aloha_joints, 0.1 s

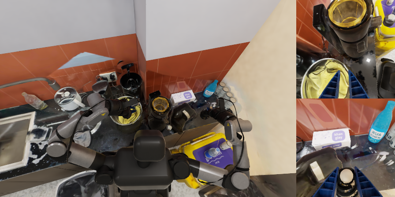R joints 58 -85 -89 -106 69 -64 83, 372 -481 265, 75 11 -65, 14 -99 -1, 28. L joints 24 132 83 -106 -38 -68 -74, 312 62 367, 34 -57 -75, -93 -34 -17, 14. Camera -91 -16 1164, 52 -1 -85, -1 -100 1
[0.418, 2.312, 1.442, -1.854, -0.663, -1.195, -1.298, 0.14, 1.004, -1.483, -1.555, -1.843, 1.196, -1.115, 1.450, 0.28]

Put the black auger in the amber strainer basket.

[0.418, 2.312, 1.442, -1.854, -0.663, -1.195, -1.298, 0.14, 0.985, -1.555, -1.700, -1.873, 1.198, -1.221, 1.570, 0.00]
